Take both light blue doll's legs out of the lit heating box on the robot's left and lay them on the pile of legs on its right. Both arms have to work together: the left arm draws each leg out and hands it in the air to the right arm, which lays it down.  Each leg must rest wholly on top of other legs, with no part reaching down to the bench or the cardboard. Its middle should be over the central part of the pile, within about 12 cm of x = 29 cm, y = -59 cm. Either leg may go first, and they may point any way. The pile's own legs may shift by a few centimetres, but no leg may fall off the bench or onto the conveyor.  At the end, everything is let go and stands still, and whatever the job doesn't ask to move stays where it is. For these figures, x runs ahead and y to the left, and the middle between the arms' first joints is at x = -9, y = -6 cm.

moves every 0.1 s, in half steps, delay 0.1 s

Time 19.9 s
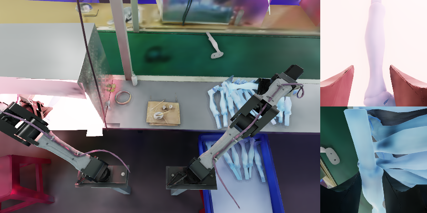C561 R630701394519583553484556418031 L360715375541540582589504454056

R492540494492506504490 L520504503
R494538494492506504490 L520504503
R494536492492506504490 L522504505
R492536494492506504490 L522506507
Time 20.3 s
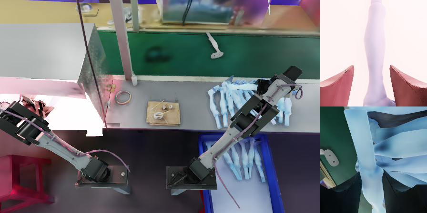C561 R631703394519583552483555418031 L361716375540539583589502455056

R492538494492506504490 L523508509496502502500
R491536491492504506490 L524508507
R491534491492504506490 L522506505496504504500
R491532491492504506490 L520504501496504504500
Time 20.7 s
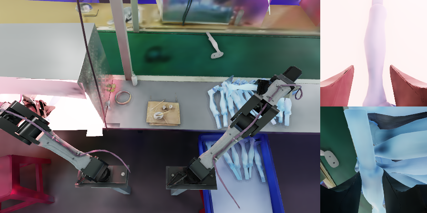C561 R631703394520583552483555418031 L362717377540539583590502456056

R491530491492504504490 L516502499
R491528491492504504490 L514502497
R492524494492504504490 L514502497
R494514498 L514502497
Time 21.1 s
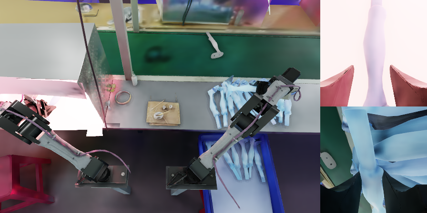C561 R631706393519585550481553417031 L362717377540539583589503455056

R494508502 L510502495
R494506502 L506500494
R496504500 L500500494
R498502498 L500500496
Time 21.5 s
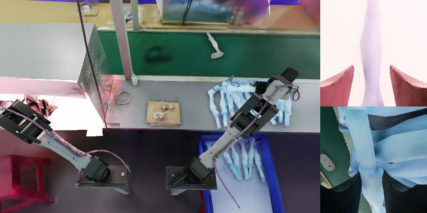C561 R630707393520585549480552417031 L364717377541540582589503454056

R498502498
hold
hold
hold
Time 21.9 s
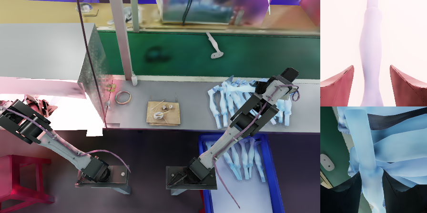C561 R630707393519585548480552417031 L364717377541541582589503454056

R500498504500500500514 L498500498498498500460
R501494510500498500510 L498500498498498500460
R503492510502500498518 L495490484500498498461
R507486512504500496509 L490480469500498498474
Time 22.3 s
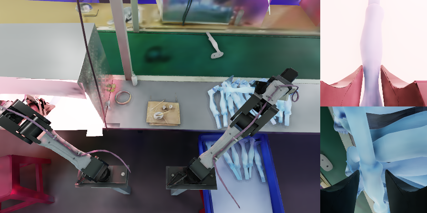C561 R629708392518586547479550416043 L364717377540542581589503454027

R502472500502498496506 L498472438502496500474
R499458486 L495466412508492504474
R488434469502498494500 L503458382509490509490
R484406461507496490500 L512448372513488511490
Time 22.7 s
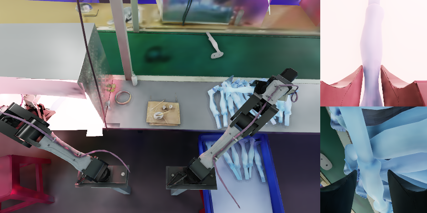C561 R627708391515588545477548415049 L367717361540544580591493459027

R448386459509490489500 L529436380509492519490
R422378461511484487500 L543432388503494524490
R392390465511480487500 L566428406486498529490
R371404472509474489500 L579430417474498530490
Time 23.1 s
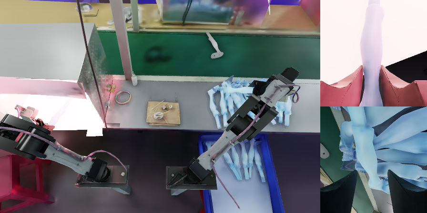C561 R616696383515588546480548415049 L377708340533550580593495464027

R357416477509472491505 L593430421462498528490
R357418477508472492505 L597436422457496523490
R357422473508474492500 L601444422451494521490
R359424475508474492500 L603448424449494519490
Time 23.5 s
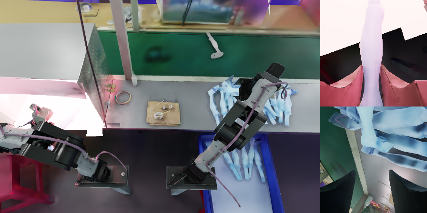C561 R591687379509588548493548413054 L396696326524572565593501464027

R357432475504474492500 L607448424449494517490
R359438475502476492500 L605448426451494517490
R361446478500476492500 L611450447467500512490
R365452478498478492500 L618450469480504507490
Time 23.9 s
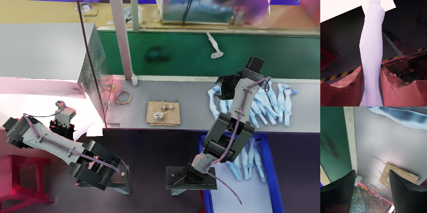C561 R565680375500588547509547412054 L417687314518589543592501461027

R365458480495480490500 L618456511506514496490
R365462482493480490500 L618458543527520486490
R366466488493480488500 L620464575538520474490
R372458496495482488500 L626472596540522464490
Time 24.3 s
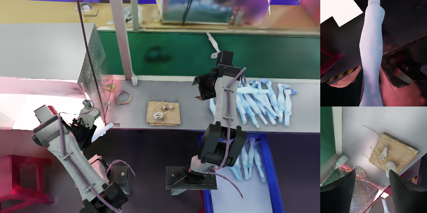C561 R538679369495593536526536410054 L436681318521585547582510444027

R373454506497482486500 L632486604531518456490
R373466512493482488500 L630496602519514453490
R371478514489482487500 L622502602513510455490
R369480514489482487500 L614510603506512460490
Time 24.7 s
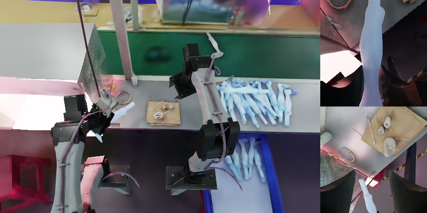C561 R514676367495597524544524413054 L455679339542567561574513434027

R373476516491482489500 L604514598504514464490
R377474517494482492500 L598514596506516470490
R405476518498488496500 L582512573504514474490
R427478518502492498500 L567506552501514480490
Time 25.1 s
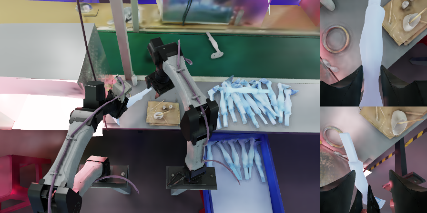C561 R492676366498599513557511419054 L469683357555557562571508430027

R463478516506498498500 L543500525499512484490
R485478515508502500500 L527496510499510488490
R499478512510502501500 L520490503500508492490
R501478512510502501500 L518490503500508492490
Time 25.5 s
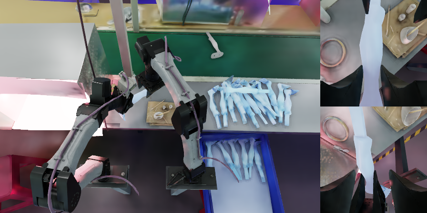C561 R487676367499599511558510419054 L473684360557555561570505429027

R503480510508502500500 L518490503500508494490
R501480510508502500500 L518490503502508494490
R502484508508502500500 L514490505502508494490
R502492506 L510490505502506496490
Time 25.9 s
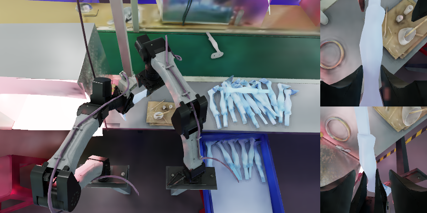C561 R487674368499599513558511419054 L474684360560554559569503428027

R502494504 L506494502
R500494502 L502492504
R500494502 L500490506
R500494502 L500490506
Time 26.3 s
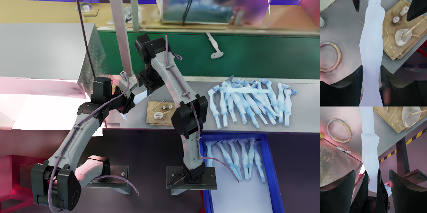C561 R488674368500599513557511419054 L475684359561554558568502426027

R500494502 L500490506
R500494500 L500492506
R498494500 L500492504
R500494500 L498496504
R500496500 L498496502
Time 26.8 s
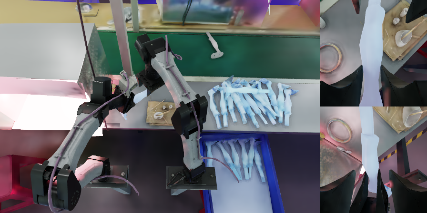C561 R488674368500599514557511419054 L475683360561553558568502426027

R500494500
R500496498
R500496498
R500496498
hold
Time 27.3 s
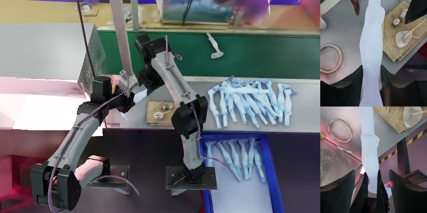C561 R487674368499599514557512419054 L475683360562553558568503426027

hold
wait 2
R498518502500500502500
R496534506502500504500
R496554500
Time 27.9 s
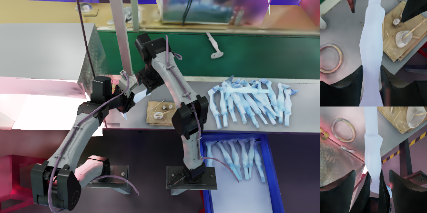C561 R486674370497598519557517420054 L475683360562553558567503426027

R500564496494500500500
R500564494492502500500
R500554492492502502500
R501538490494500502500
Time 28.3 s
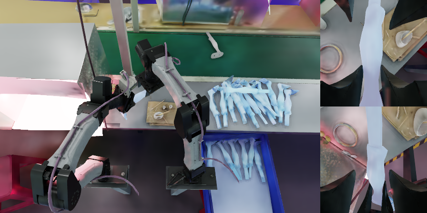C561 R486682372496598520557518420054 L475683360562553558567503426027

R501532488494500502500
R501530488494500502500
R501532490492500502500
R501534490492500502500
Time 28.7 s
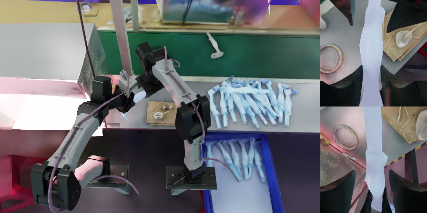C561 R485684372496598521556520420054 L475683360562553558567503426027

R499536490492500502500
R499536488492500502500
R501530488492500502500
R501522488492500502500
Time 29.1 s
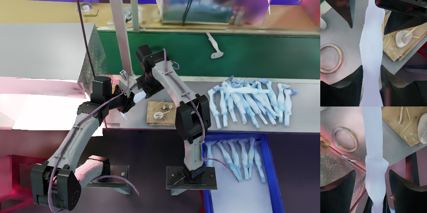C561 R485688372496598521556520420054 L475683360561553558568503426027

R501518486492500502500
R501516486492500502500
R501516488492500502500
R501516488492500502500
R501514490494500502500
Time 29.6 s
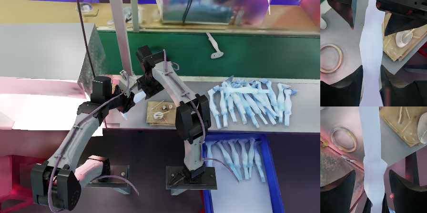C561 R485688372495598520556519419054 L475683360561553558568503426027

R500510492
R500506496
hold
hold
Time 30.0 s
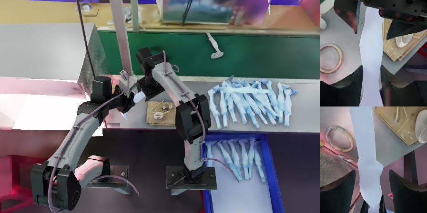C561 R485690370495598518556518419054 L475683360561553558568503426027

hold
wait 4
R500500500500500498460
R500500500500500498460
R500500502500500498464
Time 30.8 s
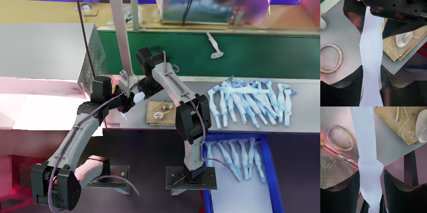C561 R485690371494598519556519419031 L475683360562553558567503426027

R502500500500500498469
R502500500500500498469
R502500500500500498469
L500500502500498500530
L500500502500498500530
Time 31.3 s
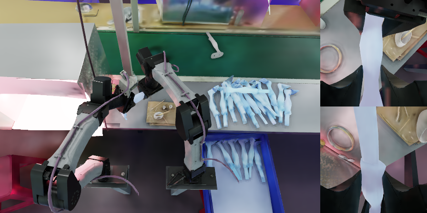C561 R485690370494598518556519419031 L475683360562553558567503426030

L500500502500498500525
hold
hold
hold
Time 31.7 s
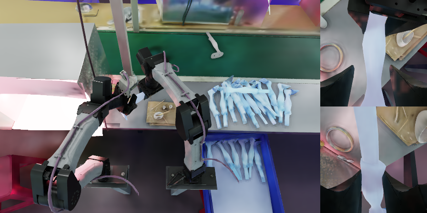C561 R485690370495598518556518419031 L475683360561553559568503427056

hold
L492486492
L485472483
R520498503502504502490 L472446468
R540496502506506502490 L462426462
R582494499512510505490 L466428468506506498500
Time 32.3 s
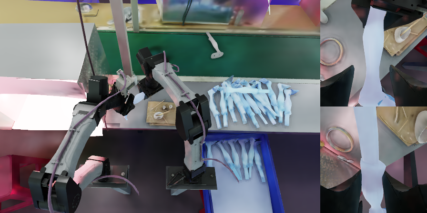C561 R487690371495598519555519418031 L470677356559555559570501429056

R615490495516514507490 L475438474508508498500
R641490492518516505490 L489468483504508498500
R645494491518514505490 L499488490502508498500
R643502487516512507490 L502500492500508498500
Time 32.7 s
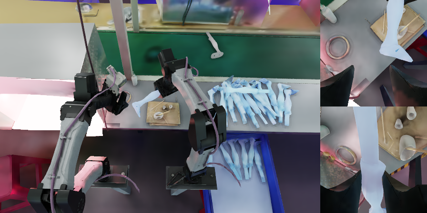C561 R510687373497595532541530414031 L467668354560553560569504428056

R639506486514510507490 L500504492498506498500
R637508486512508507490 L500504492
R633508488514506507490 L500504492
R631510490514504507490 L502502494
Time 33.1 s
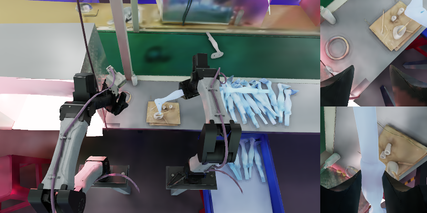C561 R537686373500591540527539412031 L467668353561553559568503427056

R629510490514504507490
R627510492512504507490
R627514494511504509490
R626518500511504509490
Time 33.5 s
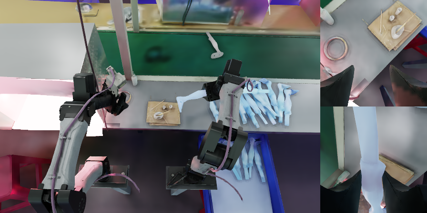C561 R563686372505588547515546412031 L467668352562552558567503426056

R630520508512504507490
R633510516514504505490
R637502520516506503490
R639506520514508503490
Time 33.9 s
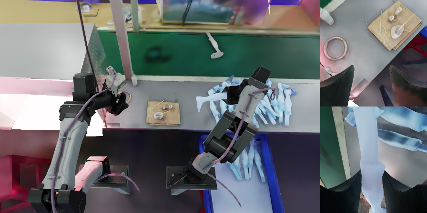C561 R587690372508587549504549413031 L467668352562552558567503426056

R639508518514508503490
R641512519512508503490
R643514519510510503490
R635518518508510502490
